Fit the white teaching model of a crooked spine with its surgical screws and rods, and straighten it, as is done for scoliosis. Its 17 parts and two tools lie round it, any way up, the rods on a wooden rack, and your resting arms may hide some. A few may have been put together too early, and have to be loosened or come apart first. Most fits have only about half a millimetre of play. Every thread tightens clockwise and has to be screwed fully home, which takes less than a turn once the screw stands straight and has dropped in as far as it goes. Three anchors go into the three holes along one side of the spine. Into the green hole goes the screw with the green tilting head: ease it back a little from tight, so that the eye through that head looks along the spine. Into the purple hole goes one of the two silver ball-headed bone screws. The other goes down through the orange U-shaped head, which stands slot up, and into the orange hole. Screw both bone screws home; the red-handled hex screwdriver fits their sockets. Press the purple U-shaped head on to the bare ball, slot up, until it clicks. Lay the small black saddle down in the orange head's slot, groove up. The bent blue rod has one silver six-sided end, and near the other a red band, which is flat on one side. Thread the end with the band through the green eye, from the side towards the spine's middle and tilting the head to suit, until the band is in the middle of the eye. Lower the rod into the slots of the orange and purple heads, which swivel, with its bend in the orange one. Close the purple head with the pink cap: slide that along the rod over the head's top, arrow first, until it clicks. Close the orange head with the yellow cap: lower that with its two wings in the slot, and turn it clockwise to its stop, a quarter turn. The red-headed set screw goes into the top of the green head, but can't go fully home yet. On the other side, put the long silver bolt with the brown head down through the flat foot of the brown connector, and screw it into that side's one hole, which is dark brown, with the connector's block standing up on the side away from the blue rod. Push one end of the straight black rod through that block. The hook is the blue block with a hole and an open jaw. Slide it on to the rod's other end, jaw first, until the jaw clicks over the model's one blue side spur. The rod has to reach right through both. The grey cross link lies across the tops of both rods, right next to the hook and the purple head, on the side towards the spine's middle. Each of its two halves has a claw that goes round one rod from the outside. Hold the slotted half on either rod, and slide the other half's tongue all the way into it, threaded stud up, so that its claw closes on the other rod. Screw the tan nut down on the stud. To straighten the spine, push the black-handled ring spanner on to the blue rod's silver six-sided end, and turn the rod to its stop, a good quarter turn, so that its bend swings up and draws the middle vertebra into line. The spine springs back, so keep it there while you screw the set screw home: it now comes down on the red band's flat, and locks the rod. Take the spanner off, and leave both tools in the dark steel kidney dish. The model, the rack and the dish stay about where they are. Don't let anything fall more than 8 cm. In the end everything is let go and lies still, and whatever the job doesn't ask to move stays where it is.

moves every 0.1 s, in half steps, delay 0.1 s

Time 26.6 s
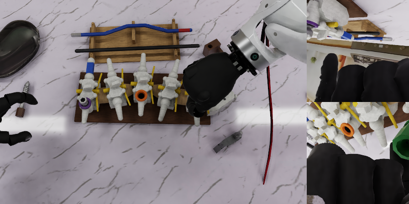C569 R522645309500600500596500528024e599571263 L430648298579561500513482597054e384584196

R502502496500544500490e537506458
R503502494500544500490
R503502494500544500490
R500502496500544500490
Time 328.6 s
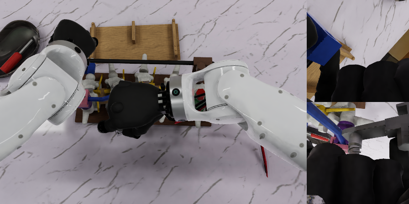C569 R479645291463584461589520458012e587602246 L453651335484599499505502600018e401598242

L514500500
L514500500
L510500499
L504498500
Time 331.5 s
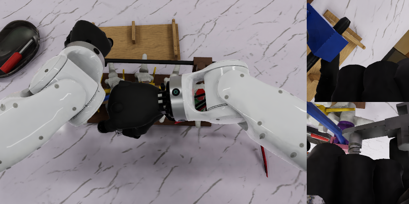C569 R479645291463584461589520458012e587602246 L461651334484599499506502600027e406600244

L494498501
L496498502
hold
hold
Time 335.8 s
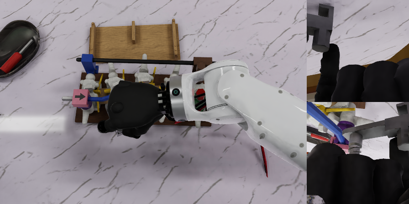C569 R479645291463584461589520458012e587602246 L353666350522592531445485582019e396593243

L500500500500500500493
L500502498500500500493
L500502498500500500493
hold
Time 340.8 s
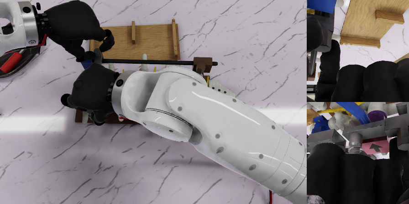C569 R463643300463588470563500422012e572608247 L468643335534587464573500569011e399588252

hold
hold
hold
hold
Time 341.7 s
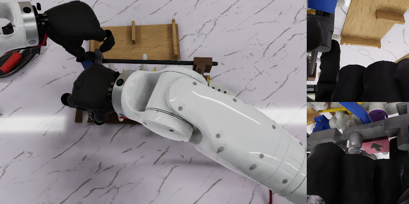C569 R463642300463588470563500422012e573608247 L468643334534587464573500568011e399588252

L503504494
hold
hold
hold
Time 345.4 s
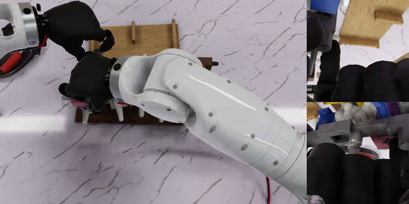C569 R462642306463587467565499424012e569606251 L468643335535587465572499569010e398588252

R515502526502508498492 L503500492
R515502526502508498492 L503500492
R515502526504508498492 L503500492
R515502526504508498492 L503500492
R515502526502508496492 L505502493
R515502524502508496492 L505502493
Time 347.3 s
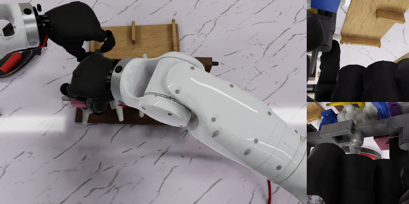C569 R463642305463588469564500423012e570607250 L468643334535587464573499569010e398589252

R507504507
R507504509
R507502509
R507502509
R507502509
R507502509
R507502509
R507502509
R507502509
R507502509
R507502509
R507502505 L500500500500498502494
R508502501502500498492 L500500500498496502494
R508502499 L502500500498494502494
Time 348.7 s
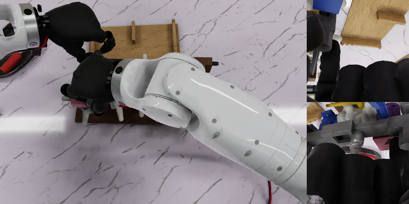C569 R463642305463588469564500423012e571607250 L468643334534587464572500569010e398588252

R506502497502496498492
R505500493 L500500502498494500494
R503500490502496498492 L500500502496492500494e492488501
R501500492 Le492488503
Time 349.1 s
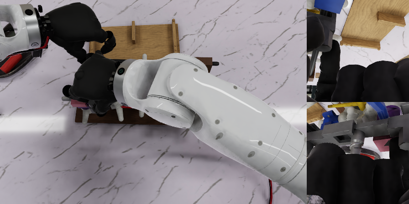C569 R464642305464588470565500424012e572606250 L469643334536586464570501571010e398588251

R499500494
R499500494
R499500494
R498500496
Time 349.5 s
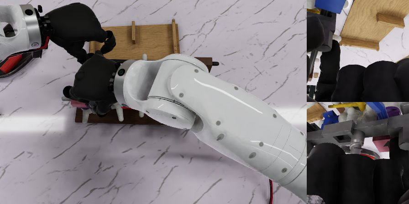C569 R464642304465589470565500424012e572606250 L469643334536586463569502572010e397587251

hold
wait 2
R498500502
R500500504
R499500506
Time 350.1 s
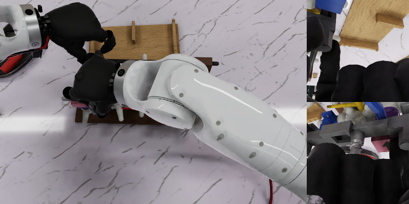C569 R464642304465589470566500425012e572606250 L468643334536586464569502573010e397587251

R499500508
R499500510
R501500512
R501498508
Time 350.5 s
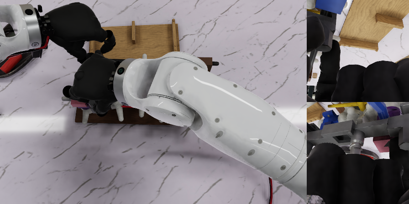C569 R464642305465589469566500425012e572606251 L468643334536586464569502573010e397587251

R501498508
R501498508
R501498508
R501498506
R501498506
R501498506
R501498506
R501498506
R502500504
R502500504
hold
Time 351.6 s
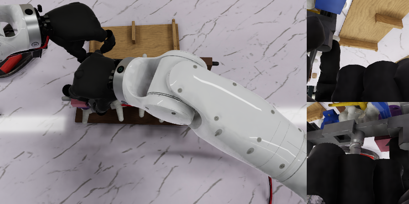C569 R464642305465589470566500425012e571606251 L468643334536586464569502573010e397587251

hold
R502500504
R501500506502502498492
R501500506
R503500506502502496492
R503500508
R503500508502504496492
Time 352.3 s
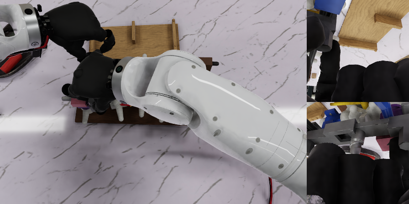C569 R464642306466589470566500424012e571606251 L468643334536586464568502573010e397587251

R503500508
R503500506
R505500507
R505500507
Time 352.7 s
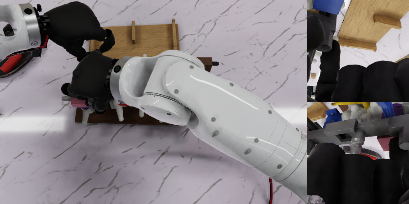C569 R464642306466590471565500424012e571606251 L468643334536586464568502573010e397587251

R503500506
R505502507
R505502507
R505500507
R505500507
R505502507
R505502507 L502500496
R505502507 L502500496
R505502507 L502500496
R503502504502502496492 L502500496
R504502500503502494492 L502500496498500500494
R502500500503502494492 L502500496496498500494
R502500498503500494492
R500502496503500494492
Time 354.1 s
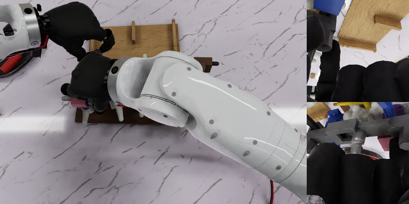C569 R464641306469591473564499423012e570606252 L468643334536586463567503574010e397587251

R499502494503500494492
R499502492501500494492
R497502490501498494492
R497502492
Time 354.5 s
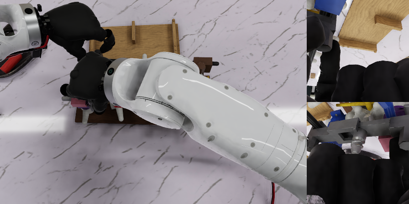C569 R464641306472593475563498423012e570606252 L468643334536585463568503574010e397587251

R497502492
R497504492
R497504492
R499502492
R499502494
R499502494
R498502496
R498502496
R498502496
R498502496
R498502496
hold
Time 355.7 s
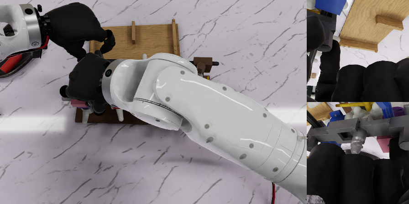C569 R464642305473593475564498423012e570605252 L468643334536585463568503573010e397587251

R500500500
R500500504
R501500506502500498492
R501498508
R501498510
R501498512
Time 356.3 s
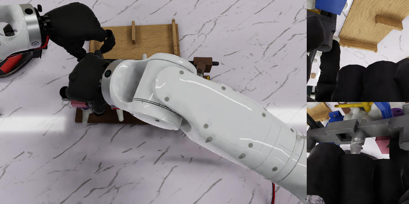C569 R464642305474593475564497424012e569605253 L468643334536585463568503574010e397587251

R502498514
R504498517502502498492
R504496517
R504496515
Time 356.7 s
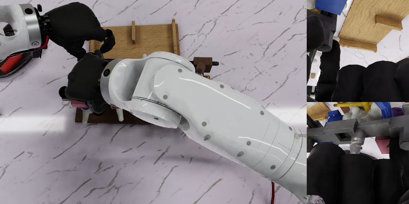C569 R463642305474593474565497424012e569605253 L468643334536585463567503574010e397587251

R506496515
R506496515
R506496515
R506496515
R507496513
R505498513
R505498513
R505498513
R505498513
R505498513
R507498511
R507498511
R507498511
R505496509 L500500500498498500494
R505494507500502500492
R505494507
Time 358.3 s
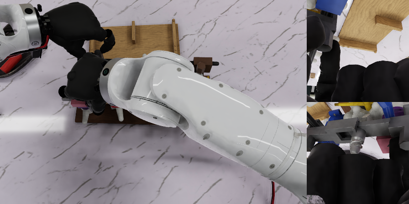C569 R463642306475593474565497424012e569605253 L468643334537585462567504574010e397587251

R505494507 L500500502498496502494
R505496509
R505496509
R503496510
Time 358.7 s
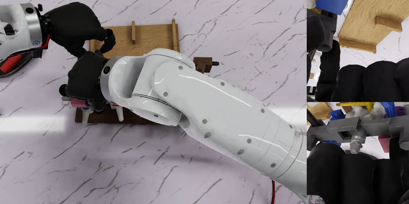C569 R464641306475593474565496424012e569605254 L468643334537585462566505575010e397587251

R503498512
R503498512
R505498511
R505498511
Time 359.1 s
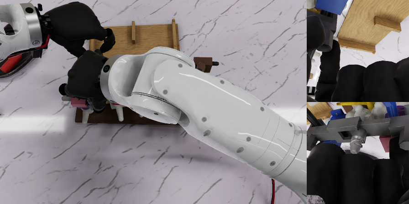C569 R463641306475593474565496424012e569605254 L468643334537585462566505575010e397587251

R505498511
R505498511
R505498511
R505498511
R505498511
R505498509
R505498509
R505498511
R505498511
R505498509
R505498511
R506498515
R506500517
R506500517504502500492
R508500519506502501492
R508500519506504499492 L502500496
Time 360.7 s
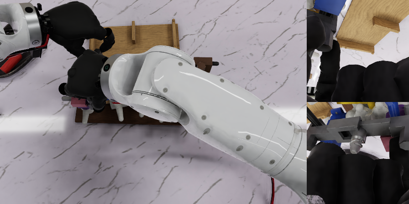C569 R463642307474593474566497425012e568605254 L468643335537585463565505576010e397587251

R508500517504504498492 L503500494
R508500517 L503500494
R508500517 L503500494
R510500515 L503500494
R510500515 L503500494
R510500515 L505500495
R510500515 L505500495
R510500515 L503500494
R510500515 L503500494
R510500515 L505500495
R510500515 L505500495
R510500515 L505500495
R510500515 L503500494
R509500513 L503500494
R509500509 L505500495
R507500507 L505500495
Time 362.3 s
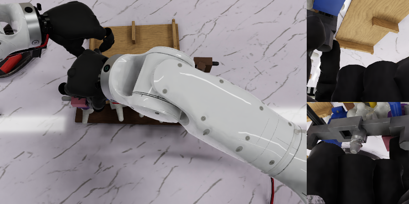C569 R463642307474593475566498425012e569605254 L468643335537585463565505576010e397587251

R506500503 L503500494
R505500505 L502500496
R505500505
R505500507
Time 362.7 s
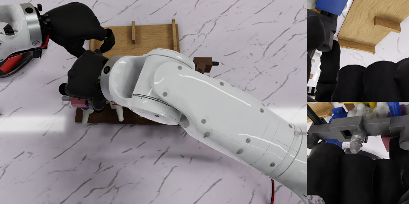C569 R463642307474594476565498424012e569605254 L468643334537585462566505575010e397587251

R505500507
R505500507
R505500507
R505500507
R505500507
R505500507
R505500507
R505500507
R505500507
R505500507
R505500507500502500517
R503500506500502500517
R503500506500502500511
R498500496
R497500494
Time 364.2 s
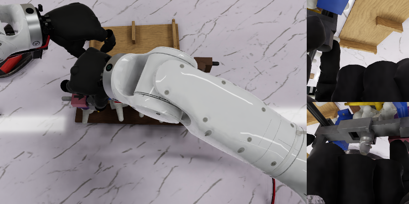C569 R464642309474594477564499423021e569605253 L468643334537585462566505575010e397587251

R497500496
R498500496
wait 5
R497502494511500507500
R493504487522500517500
R492512481524500521500
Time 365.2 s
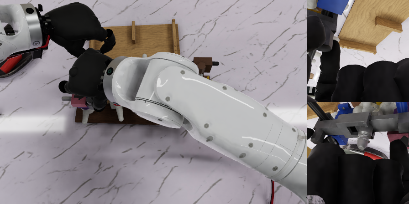C569 R463641308470594482565506424021e571606252 L468643334537585462566505575010e397587251

R490512481523500523500
R491512487522500521500
R493512493520500517500
R498508504511502509500
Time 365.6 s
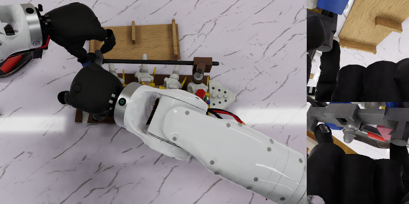C569 R461642305456590498562529427021e575609245 L468643334537585462566505575010e397587251

R501508508
R502502514
R502498516
R502496516
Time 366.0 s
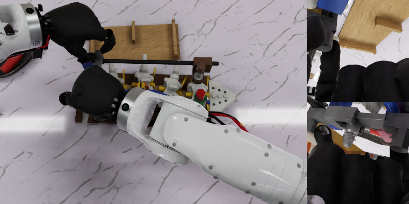C569 R461644306453588501561533428021e575609243 L468643334537585462566505575010e397587251

R502498516
R501498512
R501498508
R501498506
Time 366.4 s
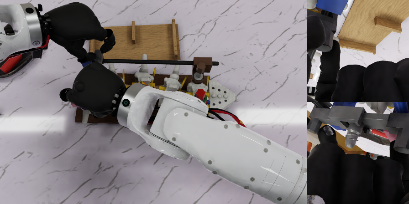C569 R461644308453588501561533428021e575609244 L468643334537585462566505575010e397587251

R502496504
R502496504
R502498504
hold
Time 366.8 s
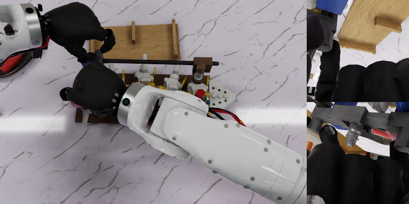C569 R461643308453588501561533428021e575609244 L468643334537585462566505575010e397587251

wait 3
R500500504
R501500508
R501500510
R501500510
R500500504
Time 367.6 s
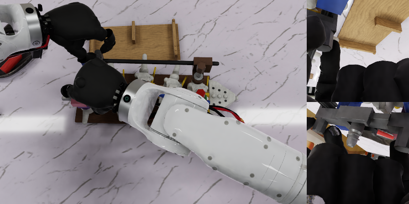C569 R461643310453588501561533428021e575608245 L468643334537585462566505575010e397587251

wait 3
R500498500
R500496498 L500500498502500498494
R500494496
R501494494 L498500496
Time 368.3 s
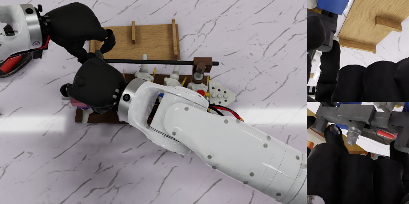C569 R461643310453588501561533428021e575608245 L468643334537585463566504575010e397587251

R503482492
R505470493
R523454495500502498500
R540448499501504494500
